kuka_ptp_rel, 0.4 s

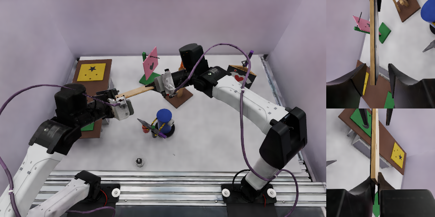R joints 37 98 89 -20 -56 -74, 307 77 290, -11 96 -27, 62 28 73, 5. L joints -22 47 56 -32 18 59, 262 177 291, 70 -61 -37, -63 -28 -72, 39. Camera -133 7 827, 54 2 -84, 1 -100 -3

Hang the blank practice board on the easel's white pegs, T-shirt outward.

R: PTP_REL {A1 0.03, A2 -0.28, A3 -0.16, A4 0.12, A5 0.16, A6 -0.16}
R: GRIP(0.0)
L: PTP_REL {A1 0.32, A2 0.40, A3 0.55, A4 -0.60, A5 0.76, A6 0.26}
L: GRIP(0.0)
